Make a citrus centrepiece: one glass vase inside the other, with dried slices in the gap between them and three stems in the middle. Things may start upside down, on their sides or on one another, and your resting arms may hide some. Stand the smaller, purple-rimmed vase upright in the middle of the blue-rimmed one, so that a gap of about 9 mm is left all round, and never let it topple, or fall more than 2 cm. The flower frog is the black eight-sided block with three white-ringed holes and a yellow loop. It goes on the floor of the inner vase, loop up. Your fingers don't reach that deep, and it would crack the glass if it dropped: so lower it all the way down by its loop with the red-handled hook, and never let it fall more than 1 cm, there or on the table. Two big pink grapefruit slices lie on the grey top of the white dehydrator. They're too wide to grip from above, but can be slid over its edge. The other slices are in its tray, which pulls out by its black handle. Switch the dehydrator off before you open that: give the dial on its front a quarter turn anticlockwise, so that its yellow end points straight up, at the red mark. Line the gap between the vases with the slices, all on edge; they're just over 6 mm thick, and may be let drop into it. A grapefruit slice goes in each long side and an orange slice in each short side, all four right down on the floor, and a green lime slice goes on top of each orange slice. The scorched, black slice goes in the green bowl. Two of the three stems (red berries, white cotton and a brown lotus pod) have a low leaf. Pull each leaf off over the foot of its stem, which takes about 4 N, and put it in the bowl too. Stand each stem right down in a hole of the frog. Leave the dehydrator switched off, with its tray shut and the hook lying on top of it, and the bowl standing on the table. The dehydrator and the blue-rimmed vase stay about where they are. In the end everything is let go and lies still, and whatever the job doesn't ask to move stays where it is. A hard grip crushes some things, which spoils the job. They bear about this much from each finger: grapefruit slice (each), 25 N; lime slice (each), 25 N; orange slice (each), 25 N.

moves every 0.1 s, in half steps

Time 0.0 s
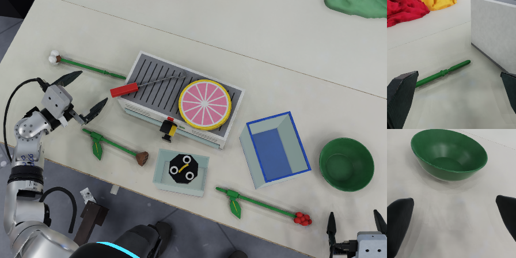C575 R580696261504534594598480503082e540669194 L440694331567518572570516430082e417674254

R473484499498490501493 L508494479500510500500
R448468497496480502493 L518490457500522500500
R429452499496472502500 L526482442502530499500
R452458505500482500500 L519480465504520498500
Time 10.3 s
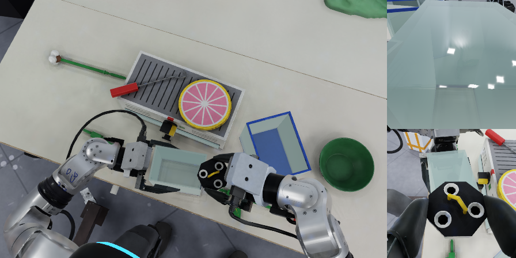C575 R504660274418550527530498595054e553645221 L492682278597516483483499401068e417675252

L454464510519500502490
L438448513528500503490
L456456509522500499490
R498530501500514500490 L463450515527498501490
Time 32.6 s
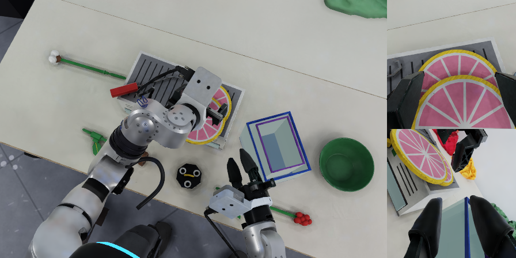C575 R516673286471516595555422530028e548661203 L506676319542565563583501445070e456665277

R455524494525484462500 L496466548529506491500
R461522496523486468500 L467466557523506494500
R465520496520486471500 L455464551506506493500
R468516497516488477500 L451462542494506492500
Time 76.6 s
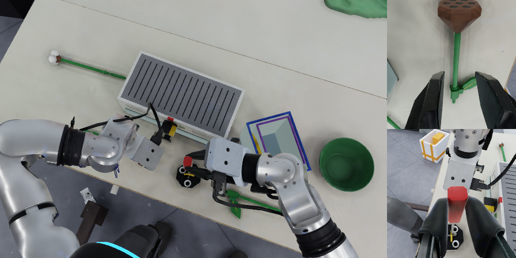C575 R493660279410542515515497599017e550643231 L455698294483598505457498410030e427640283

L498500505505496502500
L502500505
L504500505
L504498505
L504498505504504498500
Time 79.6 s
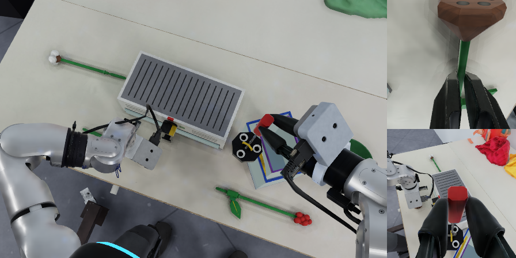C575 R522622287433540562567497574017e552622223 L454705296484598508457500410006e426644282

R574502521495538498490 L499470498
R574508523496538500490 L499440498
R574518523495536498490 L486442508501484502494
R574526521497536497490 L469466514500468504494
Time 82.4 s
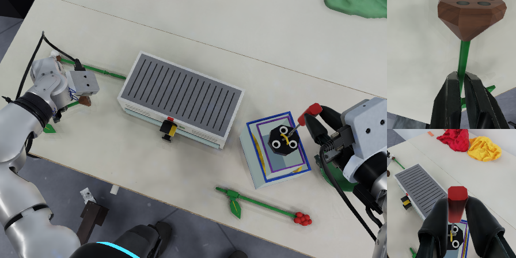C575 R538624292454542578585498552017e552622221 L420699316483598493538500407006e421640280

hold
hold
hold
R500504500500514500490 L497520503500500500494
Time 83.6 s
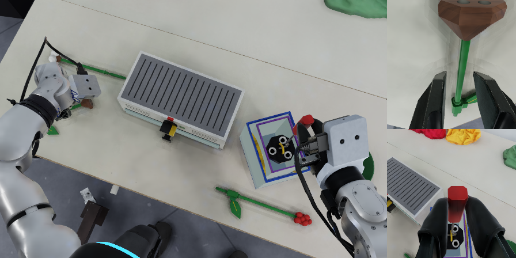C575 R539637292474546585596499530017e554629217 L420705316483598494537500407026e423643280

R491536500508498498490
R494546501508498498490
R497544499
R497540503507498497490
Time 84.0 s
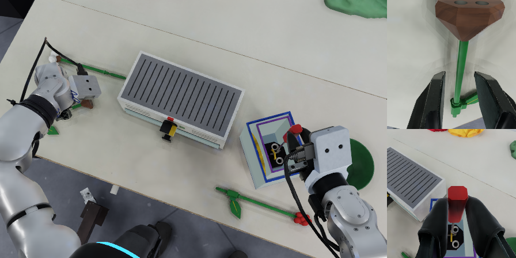C575 R538649291472545585595500531017e555635213 L420705316484598493537500407028e422643280

R500542504507500497490
R499544503505500498490
R499530503505500498490
R499520503505500498490
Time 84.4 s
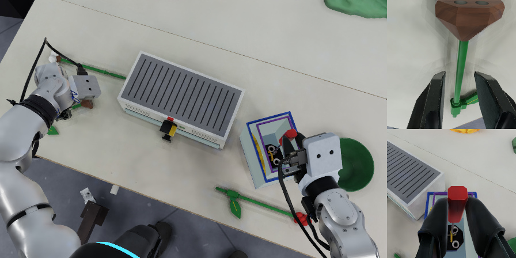C575 R538657292473544586595499531017e555639211 L420705316484598493537500407028e422643280

R499514503 L503486501
R498508501e499516498 L505476502
R498504501e500514500 L505470502
R500502500 L501474502
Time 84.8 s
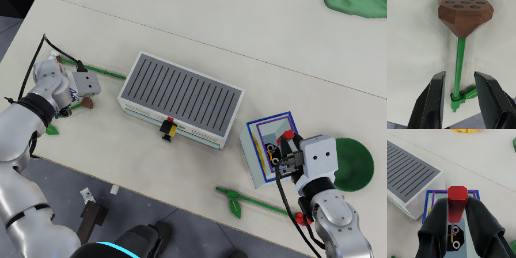C575 R538659292473543586595499531017e555641211 L421702316485599494537500407028e422641280

R502502499 L500478500
L501480502
R499502498 L503482501
R499502498 L501482502
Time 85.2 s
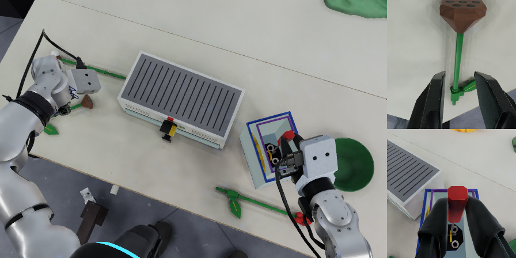C575 R538660292473543586595499530017e555642211 L421699316485599494537500407028e422640280

R499504498 L500482500
L500488500
L500494500
hold
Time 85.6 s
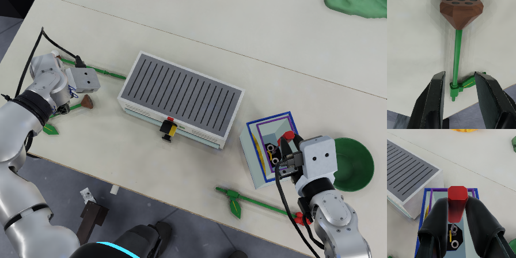C575 R538661292473543586595498530017e555642211 L422697316485599493538500407028e421639280

hold
L499498503
L499498503
hold
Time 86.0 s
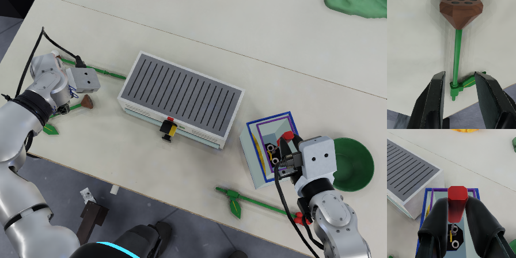C575 R538661292473543586595498531017e555642210 L421697316484599493537500407028e421639280

hold
hold
hold
L529494491497488499523
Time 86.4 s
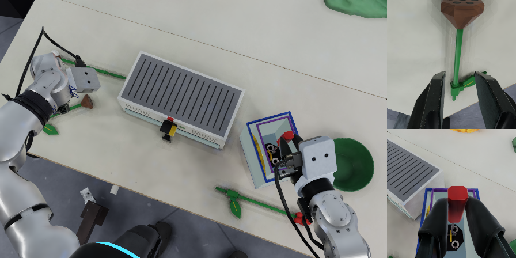C575 R538660292473543586595498531017e555642210 L421697317484598494537500407028e422639280

R501500497 L557488480496476495523
R503500497 L562486478496472495513
R506500499 L570494475495474485500
R512500501 L578498478496478478500
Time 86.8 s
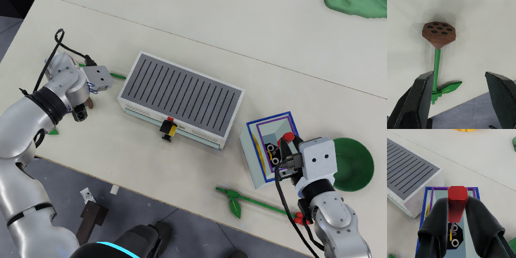C575 R538661291473543586595498531017e555642210 L430695314487599490550498413051e425638282

R515500504 L576502478499482474500
R519498507 L572510480503486468500
R519500507 L572514485506488460500
R519500507 L572512485512488455500
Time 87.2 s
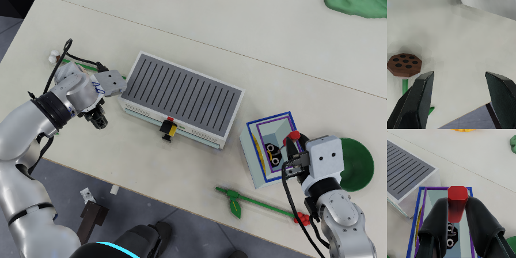C575 R541661292473543586595498531017e555642210 L443698310508599491557488419051e424642281

R514500507 L568506486520488453500
R509498505 L564498486525488453500
R502500504 L566488490529490454500e454518462
R499484503 L563478493535490456500e452510458
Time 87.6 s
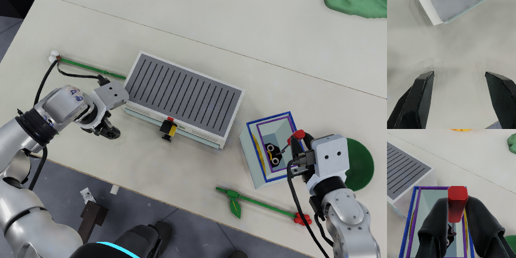C575 R543660293474543586595498530017e555641211 L451702306529596504562485423051e416648275

R499468503 L563478489535488456500
R495462498 L564476486537488457500
R492462497 L561468494541486459500
R476456491 L558464498542486463500
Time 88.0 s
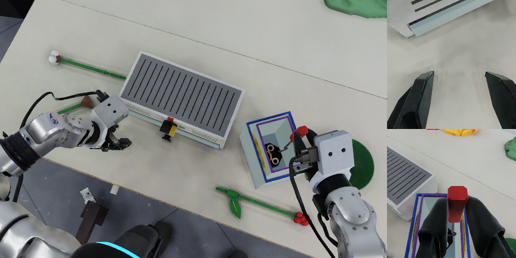C575 R542654293474543587595497530017e555639212 L458703303545586524565486425051e409651266

R459448488 L557466496542484463500
R466464489 L552468494541484466500
R481484493 L549468493540482468500
R497500497 L544466495542480472500
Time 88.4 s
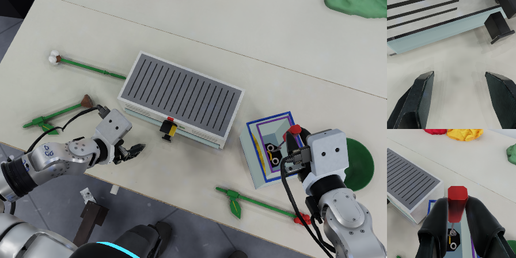C575 R538649291474543586595497530017e555636212 L466700301555569546571490430051e406656258

L540470491541480475500
L536472488540478477500
L536476482538478478500
L535476480536476482500
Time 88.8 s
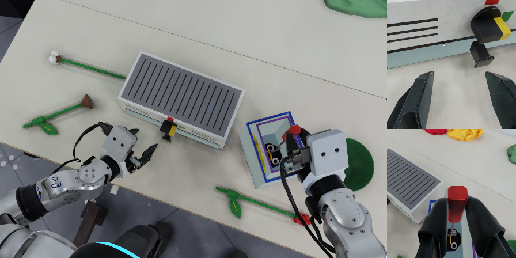C575 R538649291474543586595497531017e555636212 L472697301556551566579494438051e407665251

L532476479535476484500
L521482484524486489500
L520482486522486490500
L518482487520484491500
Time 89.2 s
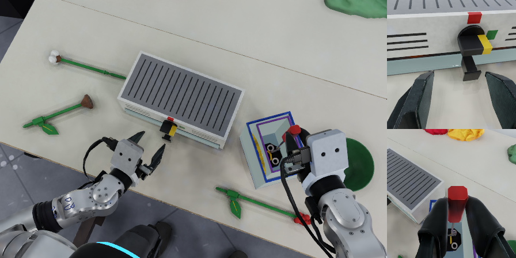C575 R538649291473543586595497531017e555636212 L476693299549533581586498449051e412673246

L520486486518482492500
L512490488512490497500
L512490488509492496500
L512490488511490495500
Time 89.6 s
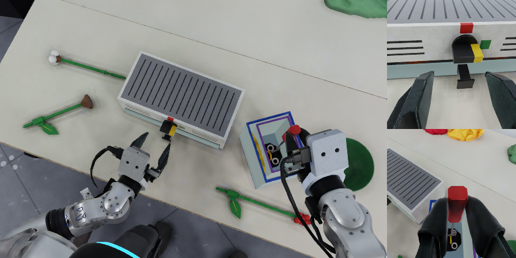C575 R538649291473543586595497531017e555636212 L478692299543525587589500455051e416677244

L517488488514486492500
L515488489515486493500
L510490489511490495500
L506494489505496496500
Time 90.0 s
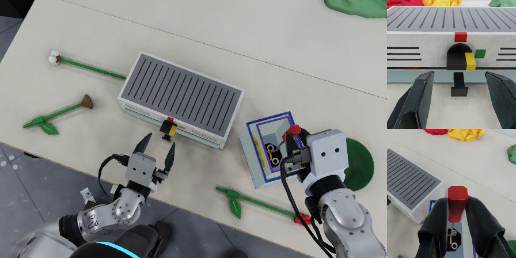C575 R538649291473543586595497531017e555636212 L480690299536516592593501463051e421680242

L504498489
L505498491
L504498489
L502496490
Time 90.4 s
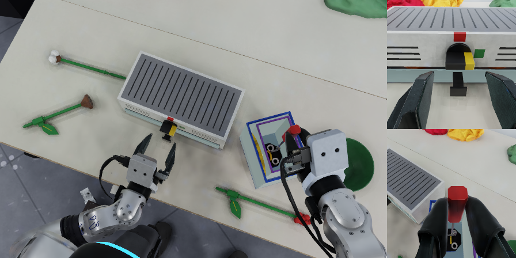C575 R538649291473543586595497531017e555636212 L481690299536516592593501464051e421681241

L501496493
L502496495
hold
hold
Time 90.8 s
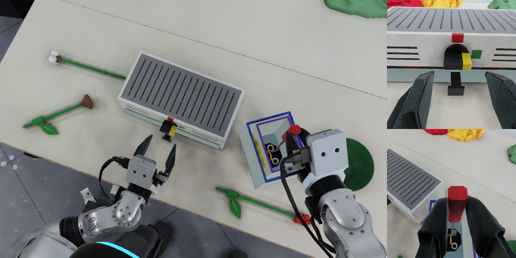C575 R538649291473543586595497531017e555636212 L481689298536515592593500463051e421681241

hold
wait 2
R500470500500500500504 L503504512
R498440501 L508506523
R501438497 L508508527
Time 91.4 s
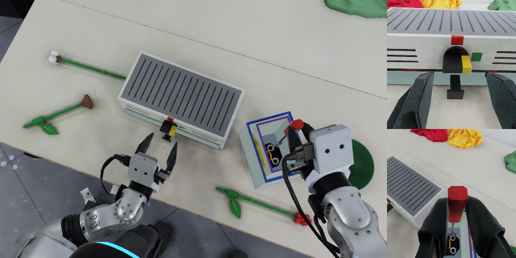C575 R537641292473541587595496531017e555633214 L482689300536515592593499463051e422681242

R503444497495500502500 L507508530
R505442496492500502500 L508508532
R504446498495500502500 L507508530
R498482501496494486500 L504508522
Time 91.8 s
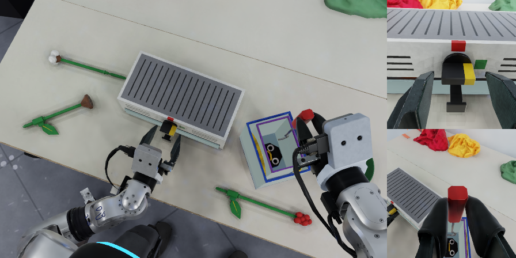C575 R537629292472541587595495532017e554627218 L483690304536515592593499463051e424682245

R492506506501488473500 L502506519
R487510510506484460500 L501502513502500499494
R483506515510480456500 L500500509502500499494
R481506515512480455500 L499498507502500499488
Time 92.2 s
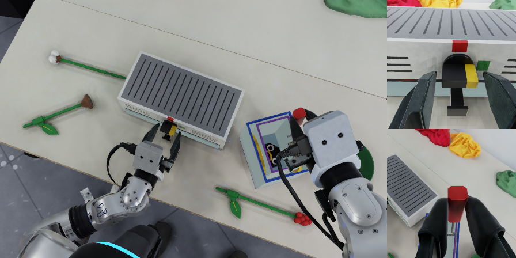C575 R535630293472543586588475541017e554626219 L484691305537515592593499463044e425682246

R481510515512480455500 L498500505500500500488
R479512516510478456500 L498500505500500500488
R479514516510478456500 L498500505500498500488
R481516515511478457500 L500500504501500502488
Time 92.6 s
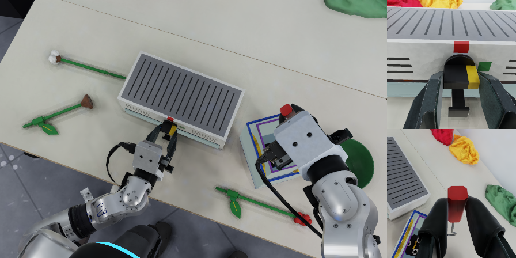C575 R531632295472545585573452549017e553626220 L484691305536515592593499463032e425682246

R481520515511476457500 L501500502500500500488
R479522516511476457500 L501500502500500500494
R479524516511476457500 L501500502500500500494
R478526514511474457500 L501500502501500502494
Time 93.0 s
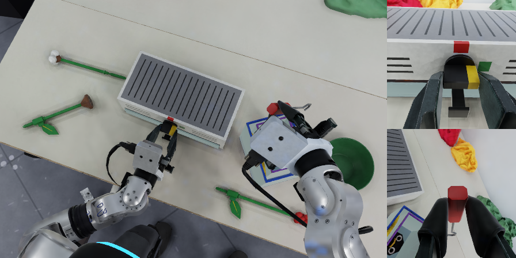C575 R528635297471546584552434555017e553627220 L484691305536515592593499463032e425682246

R479526516511474457500 L501500502501500502504
R479526516513474457500
R478526514514474458500
R479528512512472459500 L501500502493498485500
